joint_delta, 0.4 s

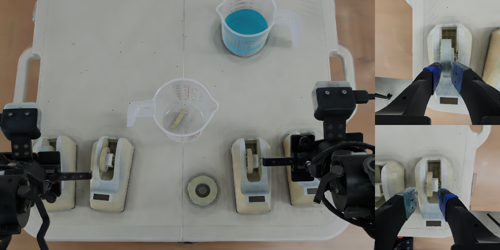R joints 23 40 -48 88 51 -31 -50, 314 -172 93, 42 1 -91, 3 -100 0, 22. L joints -6 -32 22 85 -31 21 54, 296 225 71, 41 10 -90, 4 -99 -10, 12. Camera 157 -10 733, 29 3 -96, 0 -100 -3

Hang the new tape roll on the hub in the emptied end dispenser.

R500500500500500500500499 L500503501487499490485488
